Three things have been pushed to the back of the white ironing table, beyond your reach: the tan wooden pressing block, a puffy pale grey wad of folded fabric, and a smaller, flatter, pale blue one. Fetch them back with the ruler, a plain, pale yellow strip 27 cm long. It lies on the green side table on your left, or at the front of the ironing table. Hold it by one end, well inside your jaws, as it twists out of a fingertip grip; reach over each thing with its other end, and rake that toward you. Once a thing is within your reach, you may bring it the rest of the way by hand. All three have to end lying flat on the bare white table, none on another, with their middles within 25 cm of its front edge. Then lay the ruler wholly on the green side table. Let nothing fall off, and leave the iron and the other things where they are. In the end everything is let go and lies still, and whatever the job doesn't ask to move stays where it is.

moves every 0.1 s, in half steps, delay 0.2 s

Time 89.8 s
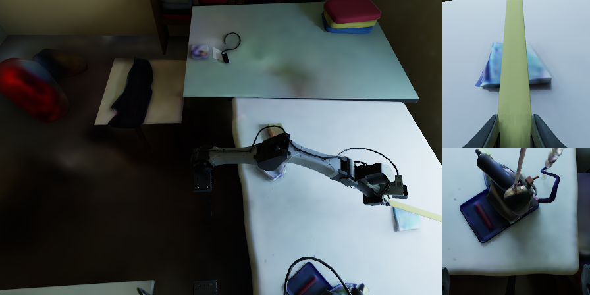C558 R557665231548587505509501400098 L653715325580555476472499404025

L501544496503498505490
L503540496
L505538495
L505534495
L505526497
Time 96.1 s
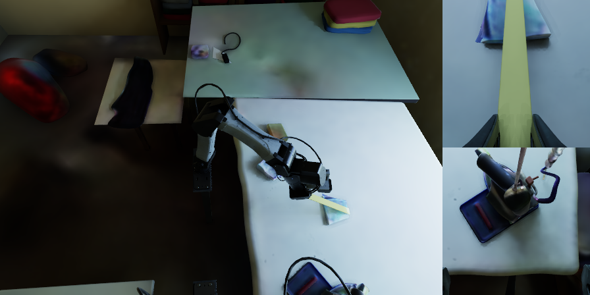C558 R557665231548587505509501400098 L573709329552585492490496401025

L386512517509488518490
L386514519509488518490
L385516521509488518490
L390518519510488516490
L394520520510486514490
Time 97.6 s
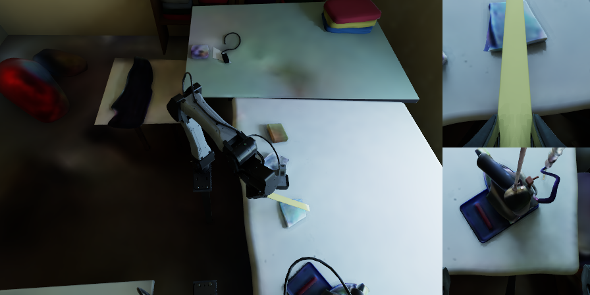C558 R557665231548587505509501400098 L537694326546588493500492400025

L492504527517500511490
L492512523515500508490
L493514521513500508490
L495512517513502506490
L496510516511502506490
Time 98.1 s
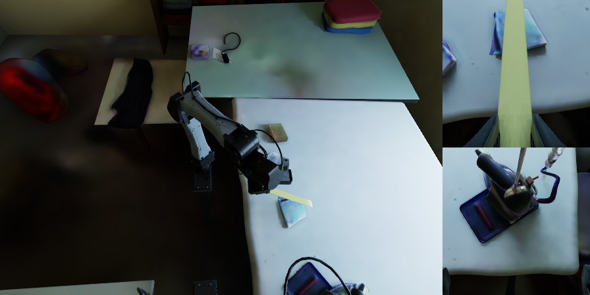C558 R557665231548587505509501400098 L537691327545589495500494400025

L496510516511502506490
L498508514510500504490
L498504510506500503490
L501500506
L501498504
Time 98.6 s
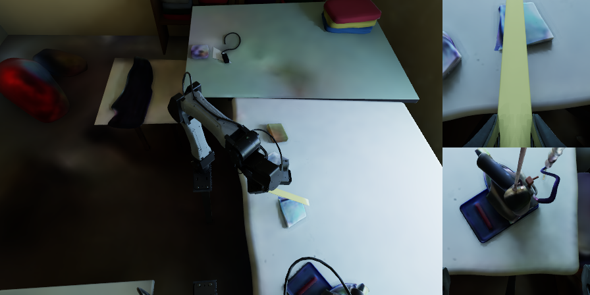C558 R557665231548587505509501400098 L536692329542591499500499400025

L502498500
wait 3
L501502506
L500504512500500498490
L499508532501500496490
L498512550501500494490
L495514570500500490490
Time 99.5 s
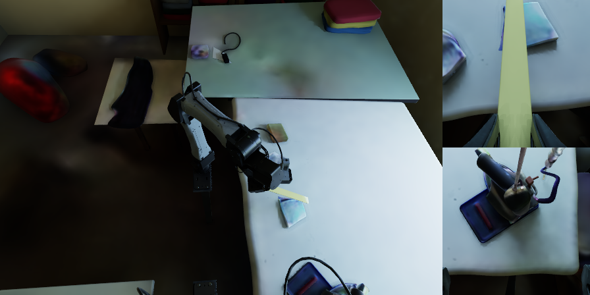C558 R557665231548587505509501400098 L537693332542591501500501400025

L498512577498500488490
L498512577496502487490
L501514575496504487490
L501518569496508487490
L500520565496510489490
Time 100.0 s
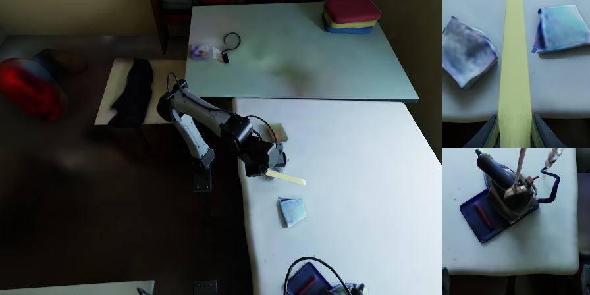C558 R557665231548587505509501400098 L536695350547588505506502400025

L503518561496512487490
L505518559494514487490
L505518557494516487490
L508516556494518485490
L510514552495520483490
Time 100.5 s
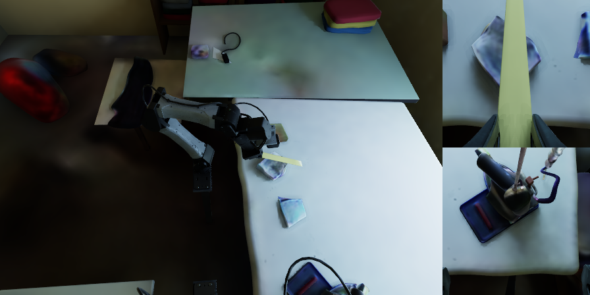C558 R557665231548587505509501400098 L535699369551586508512503401025

L512514552495522483490
L516512551495522481490
L518510551497524479490
L520510552497524477490
L522510554497524477490
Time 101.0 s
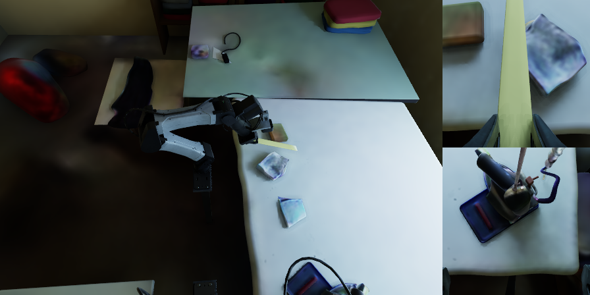C558 R557665231548587505509501400098 L533703387553584510515502401025

L526510557498524475490
L526512557498524475490
L527508559500522474490
L527506559502522474490
L527502563502520472490
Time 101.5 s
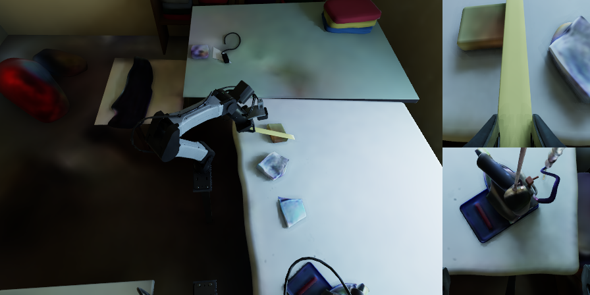C558 R557665231548587505509501400098 L532708404557582508515499401025

L526498567505518470490
L528492571507516471490
L531484576509516469490
L533482578509516469490
L530486580509514469490
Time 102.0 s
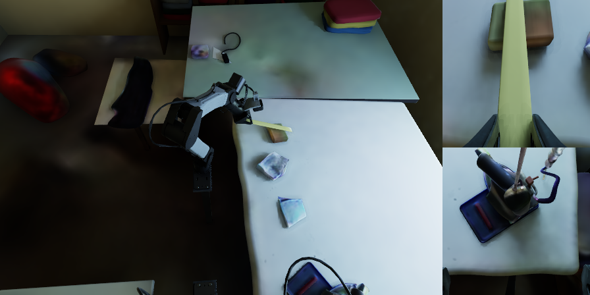C558 R557665231548587505509501400098 L531713419561579506513497401025

L528488579509512469490
L526488579509512471490
L524488579509510471490
L524488579507510471490
L522490578507510471490
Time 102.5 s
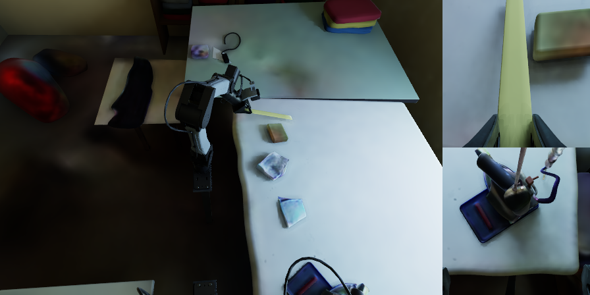C558 R557665231548587505509501400098 L532717439567574507513498401025

L522490578507510471490
L522492578507510471490
L523492576504510472490
L521492576504508472490
L521492576504508472490
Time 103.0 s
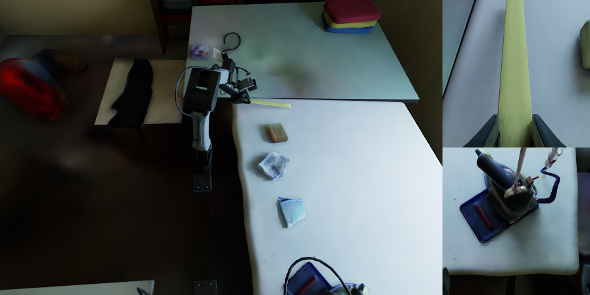C558 R557665231548587505509501400098 L532720455571569509513499401025

L519494574504508472490
L519496576502508472490
L517496573502508474490
L517498571500508474490
L516502565500506474490
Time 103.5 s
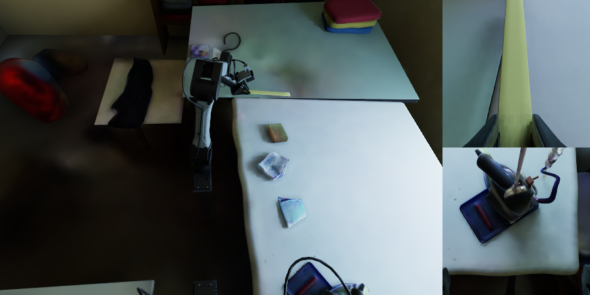C558 R557665231548587505509501400098 L533723474576564511514501401025

L515510561498506473490
L514524555496506473490
L514530557496506471490
L514536553498506471490
L515536549500506472490
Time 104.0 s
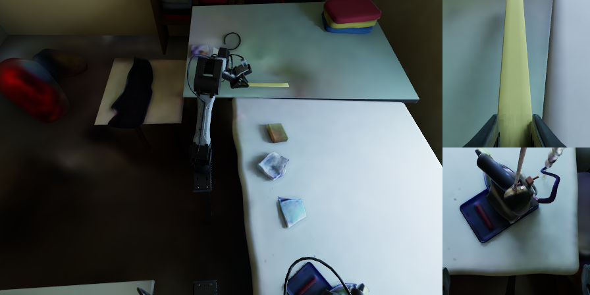C558 R557665231548587505509501400098 L532729490580559513515502401025

L516518531500506474490
L516512527500506474490
L515510523499506478490
L513514522499506478490
L512518512497506479490
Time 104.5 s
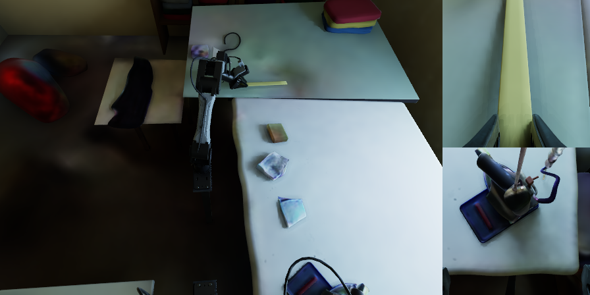C558 R557665231548587505509501400098 L533737500584553514515502401025

L510520504497504481490
L510520502496504485490
L508518499496504487490
L507520497496504489490
L505524493496502489490
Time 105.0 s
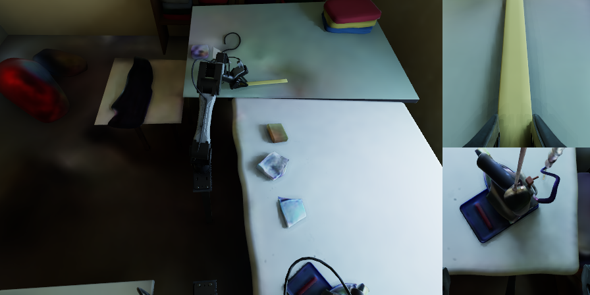C558 R557665231548587505509501400098 L534740502586549514514503401025

L505526491493502491490
L504528490493502491490
L504528486491502493490
L504526486491502493490
L502524486491502493490
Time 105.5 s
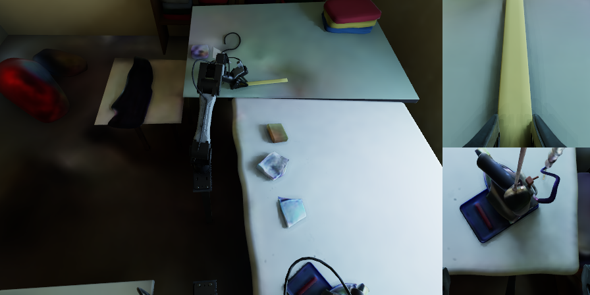C558 R557665231548587505509501400098 L534741503587547515514504401025

L502524486491502493490
L502524486491502495490
L502522484491502495490
L502520484491502495490
L502516486492502497490
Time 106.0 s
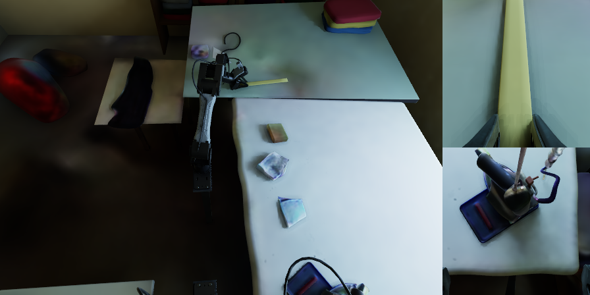C558 R557665231548587505509501400098 L534742503587546514514503401025

L502514486494502497490
L502514488494502499490
L502514488494502499490
L502512490
L502512490
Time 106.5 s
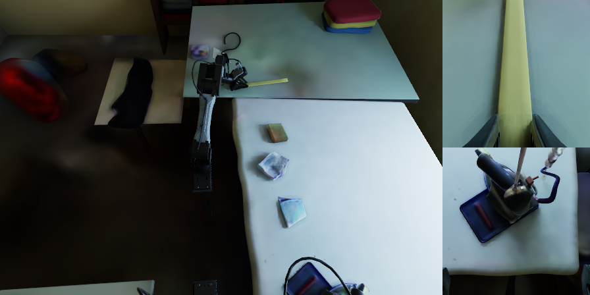C558 R557665231548587505509501400098 L534743503589544513514502401025

L501512492
L501512494
L499510496
L499508496498500502522
L498504498497500504522
L498498498497500504522
L498492500
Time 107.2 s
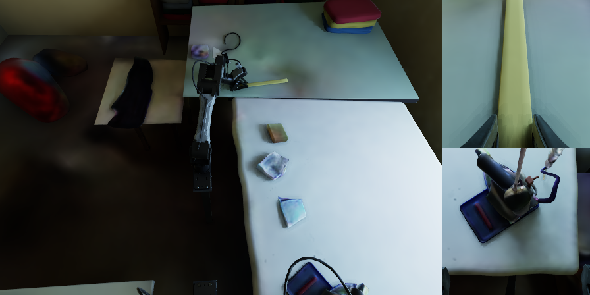C558 R557665231548587505509501400098 L534743502589544513513501401045

L494474501501498504509
L491456503501498504507
L483430505503498505510
L477406507503496505507
L472390508505496505507
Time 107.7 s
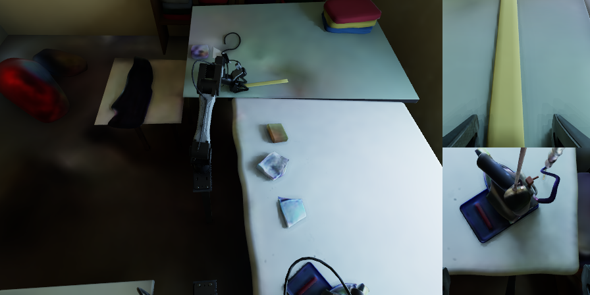C558 R557665231548587505509501400098 L534743500589544509512497401059

L470374514510496502500
L472372522518498501500
L481368529525500498500
L491372533531500497500
L497380532533500495500
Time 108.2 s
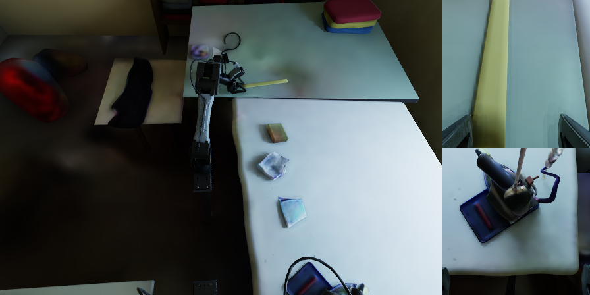C558 R557665231548587505509501400098 L529740497587549505514486402064

L499386534533500495500
L499392532531500495500
L499398532531500495500
L499398532531500495500
L497402532529500494500
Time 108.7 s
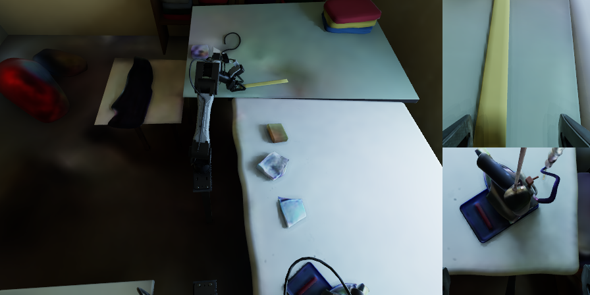C558 R557665231548587505509501400098 L529736497587548506514488402064

L498418528525500496500
L499444520519500497500
L503474509510502498500
L504496501
L505506497
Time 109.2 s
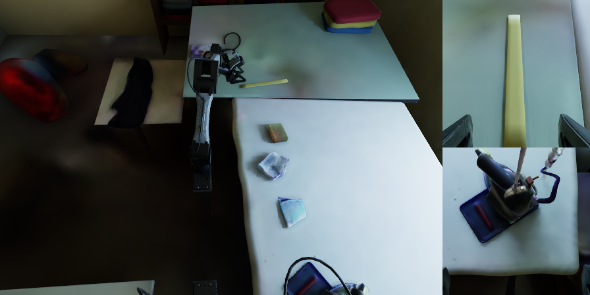C558 R557665231548587505509501400098 L528725501588546513514500401064

L503506496
L503508496
L503508496
L503508496
L503508496
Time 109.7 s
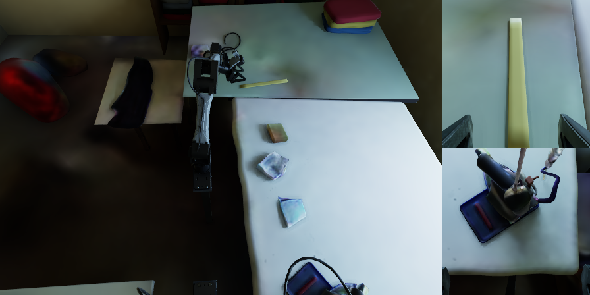C558 R557665231548587505509501400098 L528724502588546513514502401064

L503510496
L501510496
L501512496
L501512496
L500510498
L500510498
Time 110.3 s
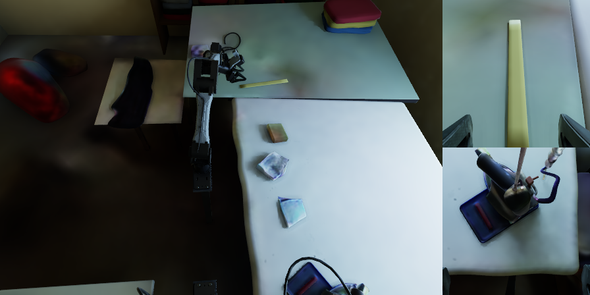C558 R557665231548587505509501400098 L529724501588545512513501401064

L500510498
L500508498
L500506500
hold
hold
hold
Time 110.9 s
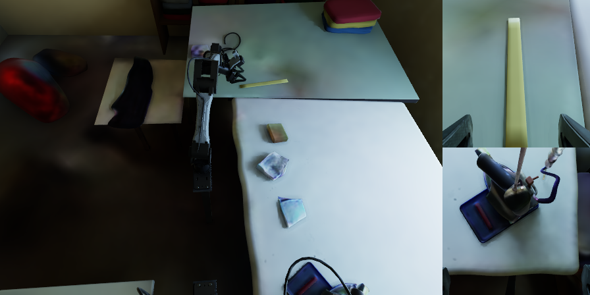C558 R557665231548587505509501400098 L529725501588546512513500401064

hold
hold
hold
hold
hold
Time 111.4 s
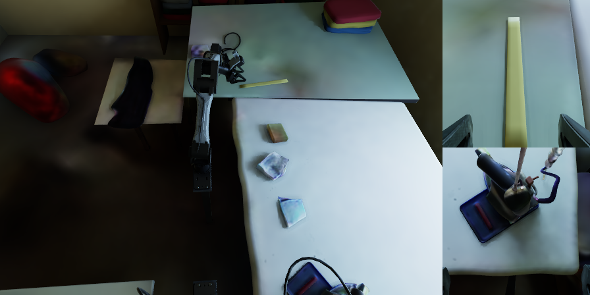C558 R557665231548587505509501400098 L529725501588546512513500401064

hold
hold
hold
hold
hold
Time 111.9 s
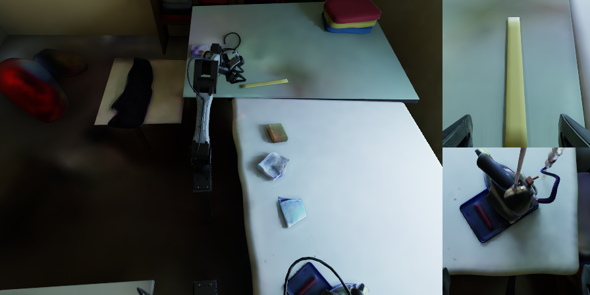C558 R557665231548587505509501400098 L529725501588546512513500401064

hold
hold
hold
hold
hold
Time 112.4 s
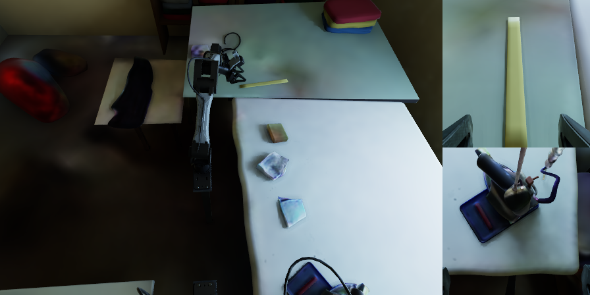C558 R557665231548587505509501400098 L529725501588546512513500401064

done
